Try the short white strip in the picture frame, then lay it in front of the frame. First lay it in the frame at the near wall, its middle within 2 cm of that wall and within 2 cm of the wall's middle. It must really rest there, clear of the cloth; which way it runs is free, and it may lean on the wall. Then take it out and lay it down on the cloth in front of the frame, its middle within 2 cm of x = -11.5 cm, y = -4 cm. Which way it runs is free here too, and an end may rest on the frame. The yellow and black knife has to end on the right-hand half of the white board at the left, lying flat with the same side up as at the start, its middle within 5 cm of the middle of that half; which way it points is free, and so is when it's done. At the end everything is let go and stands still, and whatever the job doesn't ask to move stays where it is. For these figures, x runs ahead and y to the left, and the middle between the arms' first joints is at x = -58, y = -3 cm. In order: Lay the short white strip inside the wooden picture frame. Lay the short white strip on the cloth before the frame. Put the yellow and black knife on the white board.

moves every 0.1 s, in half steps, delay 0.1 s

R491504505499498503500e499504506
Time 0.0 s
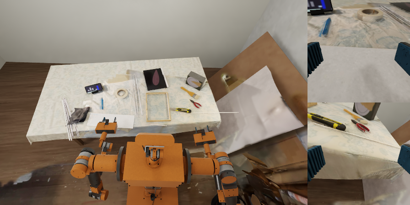C556 R604813397506536593595470505088e615795252 L405816420501539592600498500088e402806275

R476514517496496505500e499512522 L504504495
R441522534495490510500e497524544 L505504497
R404526550493484519500e494534567 L503504498
R371530558490478522500e489540589
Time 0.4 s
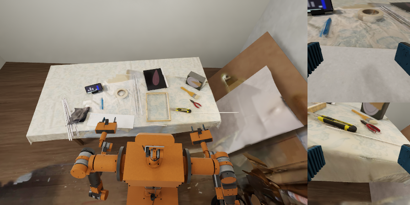C556 R590817402495539592597480514088e613800260 L405816420501539592600498500088e402806275

R341524566489470521500e487542609 L501502497
R314516564487460520500e487540631
R296502558487454517500e487532647
R289494543487448513500e486520659
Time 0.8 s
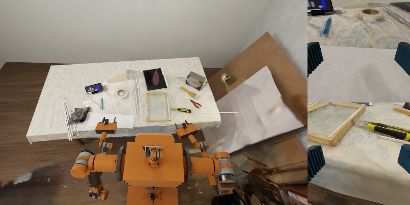C556 R550821414462545581590499543088e610807286 L405816420501539592600498500088e402806275

R290488526487444506500e485506669
R304486510489442497500e483490675
R328488496491440489500e485472677
R360494486491440482500e487456673
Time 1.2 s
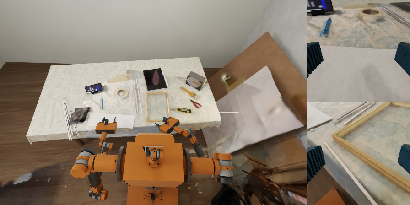C556 R506819414432552551563506578088e606805320 L405816420501539592600498500088e402806275

R395500483491444475500e486440668
R432504488494450471500e488426656
R466506498496456467500e490418640
R493506507498464466500e491414623
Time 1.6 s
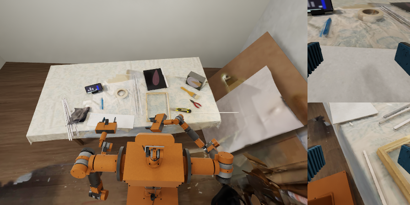C556 R488820408430569519528502596088e603792351 L405816420501539592600498500088e402806275

R512504516499472468500e493414603
R525502522498478471500e495420583
R527498525500484477500e495432564
R525496525501490483500e497448544
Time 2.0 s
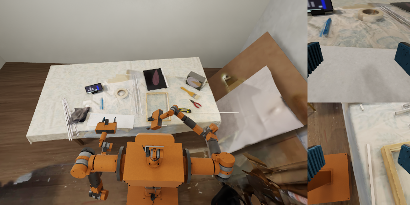C556 R491821409443582505509500600088e602778370 L405816420501539592600498500088e402806275

R520498518500496488500e500468526
R513500513e502488511
R509500511
R508500509
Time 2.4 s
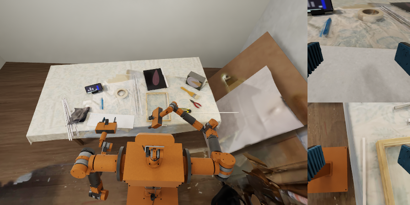C556 R493821410447584504507500600088e601773374 L405816420501539592600498500088e402806275

R505500509
R505502509
R505500504
R505500504
R504502507
R504502507
R505500504
R505500504
R503500505
R503500505
R506500506
R506500506
R503500505
R503502505
R505502504
R506500506
R504500507
R503500505
R505500504
R505500504
R504502507
R504502507
R505500504
R506504506501502497460
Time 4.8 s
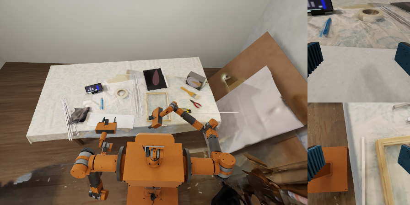C556 R493821411447585504507500600088e601773374 L405816420501539592600498500088e402806275

R507508507500502496460
R507508507499502494460e480520487
R507506507500502496460e476528480
R501506502499502498465
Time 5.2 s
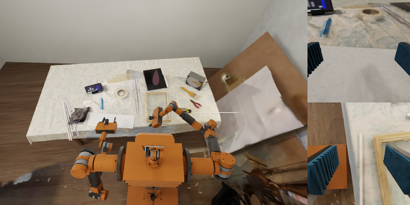C556 R493822411450586504507500600041e598774373 L405816420501539592600498500088e402806275

R505508504499502494477
R506508506500502493490e475516487
R506504506e476524480
R503506501498500497500
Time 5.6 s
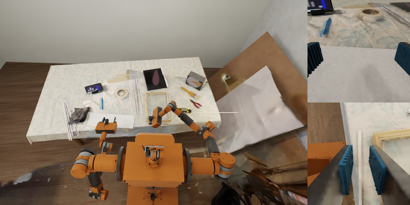C556 R494823411453588504508500600019e594777371 L405816420501539592600498500088e402806275

R506508506499502494500
R506508506499502494500e481508493
R505506504e481514488
R502506503501502497500
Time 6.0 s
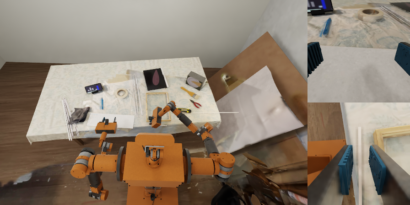C556 R494824412456590503508500600019e591778370 L405816420501539592600498500088e402806275

R505508504500502496500
R506508506499502494500
R506506506
R505506504500500496500e484506493
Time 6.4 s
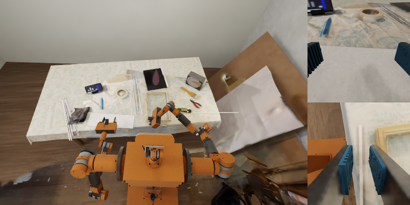C556 R494826412458591503508500600019e588779369 L405816420501539592600498500088e402806275

R505508504499502494500e479508492
R502508503499502494500
R503508505500502493500
R505510504500502493500
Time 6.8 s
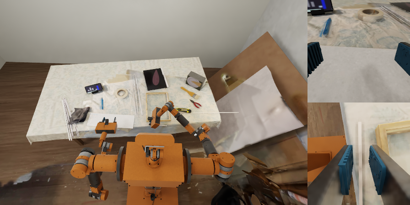C556 R495828412463593503508500600019e585779368 L405816420501539592600498500088e402806275

R504510502499502494500
R505510504e486508492
R505508504e488512488
R503510501
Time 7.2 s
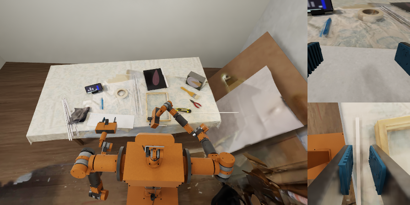C556 R495829412465594503509500600019e583780368 L405816420501539592600498500088e402806275

R504510502
R505510504
R505510504
R505510504
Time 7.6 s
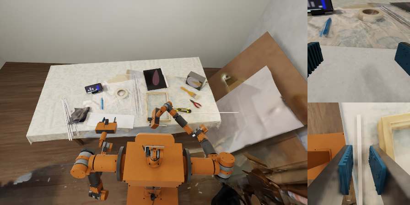C556 R495831412465594502509501600019e582781367 L405816420501539592600498500088e402806275

R505510504
R505510504e491510489
R505506504e491510489
R500500500
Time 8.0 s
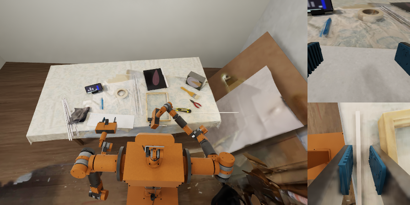C556 R495832413465594502509501600019e581782366 L405816420501539592600498500088e402806275

R500500500
hold
R504502502
R505502504500500500482
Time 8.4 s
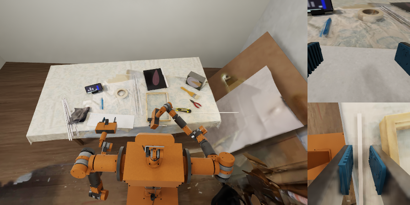C556 R494832412465594502509501600019e581782365 L405816420501539592600498500088e402806275

R505502504500500500482
R504500502500500500491
R504500502
R504502502
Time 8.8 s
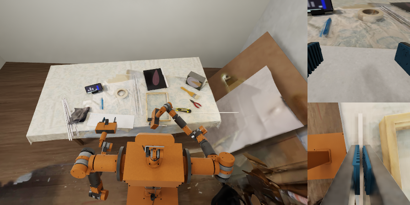C556 R494832412465594502508501600003e581782366 L405816420501539592600498500088e402806275

R504502502
R504502502
R504502502
R504500502
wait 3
R501478502
R501454502
R506450517501510497498
R513458532499520494498
R513474532499518494498
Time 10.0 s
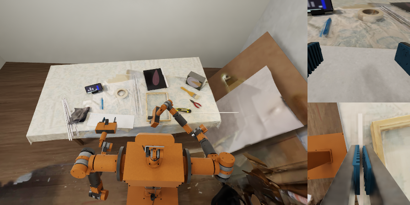C556 R496824415468595504516501599003e580779368 L405816420501539592600498500088e402806275

R510486527500516496498
R509492523500514496498e483498499
R509494523500512496498e481500495
R505492520499512498498
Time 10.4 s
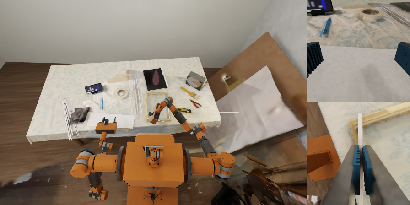C556 R498821421472596507526501596003e578776370 L405816420501539592600498500088e402806275

R505496511499508498498
R506496510501506497498
R506496513501508497498
R506496513499508498498e486500497
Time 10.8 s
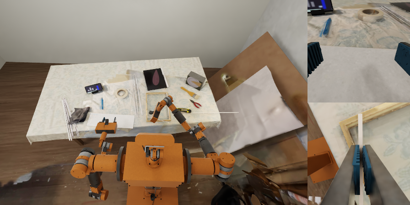C556 R500821423474596508532500595003e576776370 L405816420501539592600498500088e402806275

R505496511499508498498e482502494
R501498509499506498498
R503498508499506498498
R504498510499506498498
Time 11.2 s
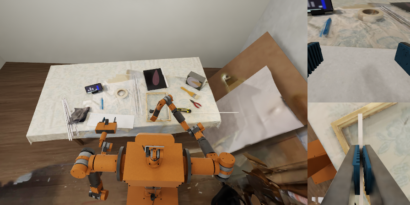C556 R501820426476597509537501593003e574775370 L405816420501539592600498500088e402806275

R503496508502504499498
R503496508502504499498
R503498505e486504492
R503498505499504498498e483504492
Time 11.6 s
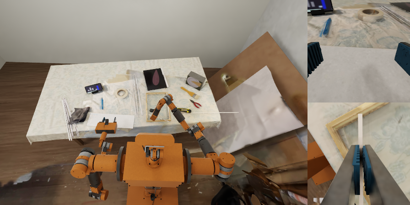C556 R502819428477597511540499592003e573775371 L405816420501539592600498500088e402806275

R499500503
R501498506499504498498
R503498508499506498498
R503498508
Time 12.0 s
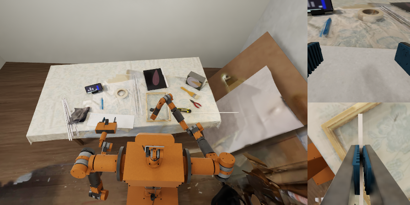C556 R502820429478597510543500590003e571774370 L405816420501539592600498500088e402806275

R504498507500504500498
R504496507499506498498e485502495
R501498506e481502493
R497498502
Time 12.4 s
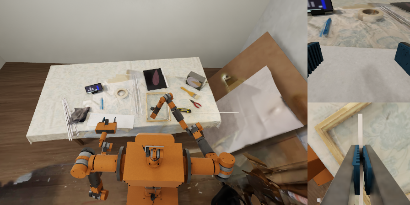C556 R503819431479597511546500589003e570774370 L405816420501539592600498500088e402806275

hold
hold
hold
R499512498
R500522496503502501498
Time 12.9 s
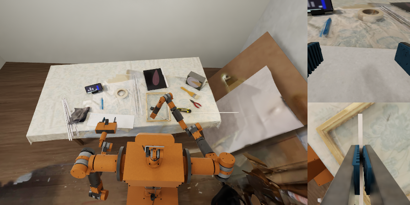C556 R503820430479597510546500589003e569775369 L405816420501539592600498500088e402806275

R500520496
R500520496
R501524497
R502516499
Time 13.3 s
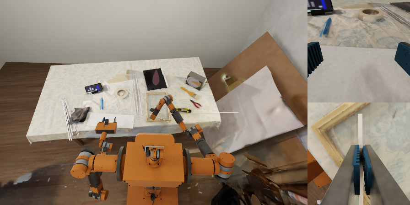C556 R502824430479597512547499589003e569777367 L405816420501539592600498500088e402806275

R502516499
R500518500e488508488
R500512500e488506488
R496508498
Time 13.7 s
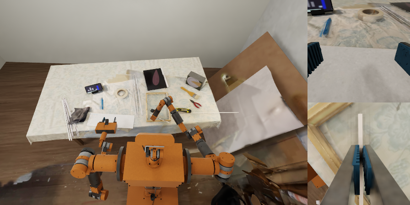C556 R503828430480597512547499588003e569778366 L405816420501539592600498500088e402806275

R499510498
R499506498500500500515
R500502500500500500515
R500500500500500500510
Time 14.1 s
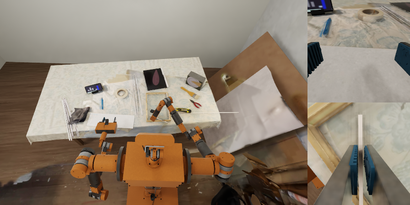C556 R503828430479597512547499588017e568779365 L405816420501539592600498500088e402806275

hold
hold
hold
R500492500
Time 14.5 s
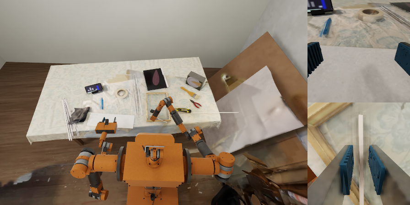C556 R503828430479597512547499588017e568779365 L405816420501539592600498500088e402806275

R500482500
R500474500
R499470503
R499474503
R500478500
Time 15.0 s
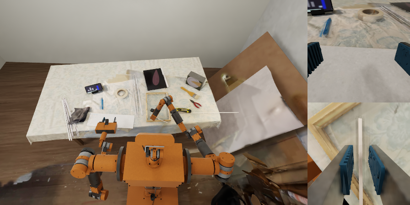C556 R503823430480597512547499588017e568777366 L405816420501539592600498500088e402806275

R500490500
Re491500496
Re491500496
hold
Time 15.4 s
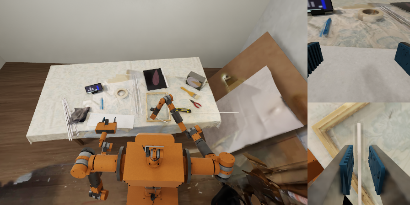C556 R503821430479597512547499588017e567777367 L405816420501539592600498500088e402806275

hold
hold
R500506500
R500512500
R500514500
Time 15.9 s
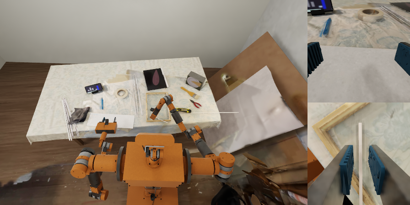C556 R503822430479597512547499588017e567777366 L405816420501539592600498500088e402806275

R499512498
R502510499
R502510499
R500506500
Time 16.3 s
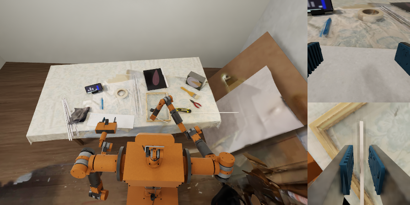C556 R502824429479597512547499588017e567778366 L405816420501539592600498500088e402806275

R500506500
R500508500
R500508500e489502493
R500508500497498499500e487502494
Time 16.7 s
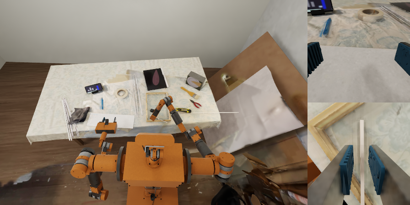C556 R503826430480597512547499588017e567778365 L405816420501539592600498500088e402806275

R496508498
R499508498
R500506500
R500506500
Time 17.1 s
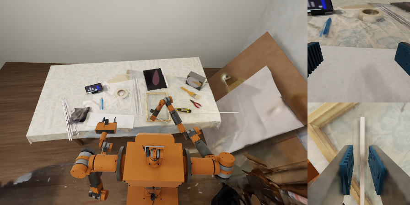C556 R502827429479597510546500589017e565779364 L405816420501539592600498500088e402806275

R500506500
R500508500
R500506500
R502504499500500500483
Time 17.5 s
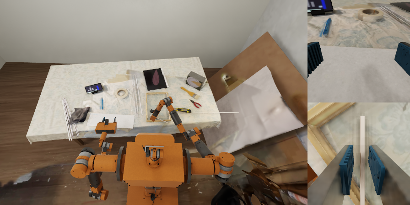C556 R502829429479597510546500589017e565779364 L405816420501539592600498500088e402806275

R500502500500500500483
R500500500500500500492
hold
hold
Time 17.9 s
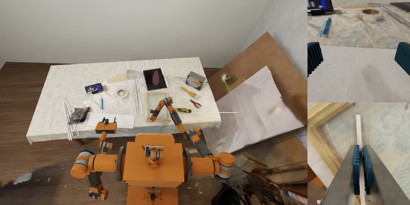C556 R502829429479597510546500589004e566780364 L405816420501539592600498500088e402806275

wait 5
R500488500503500505498
R498474501506500510498
R499470498508502514498
R497470495508500514498
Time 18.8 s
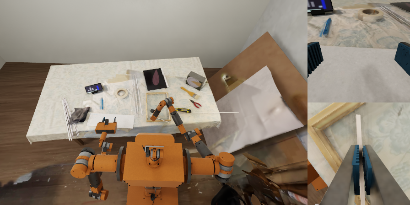C556 R502825430473595515546499589004e567781362 L405816420501539592600498500088e402806275

R495482489503490508498
R492490484501482502498
R487494480500478500497
R486498478500478500498
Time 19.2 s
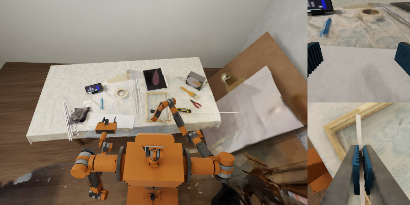C556 R500822426468594513536500593004e569783361 L405816420501539592600498500088e402806275

R491500485500486500498
R489500483500484500498
R486500478500478500497
R488500481500482500498
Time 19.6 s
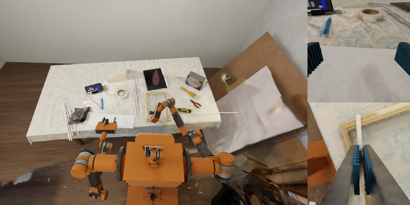C556 R498822422467594508522499597004e569783361 L405816420501539592600498500088e402806275

R489500483500482500498
R486500478500478500498
R491500485500486500497
R491500485500486500498
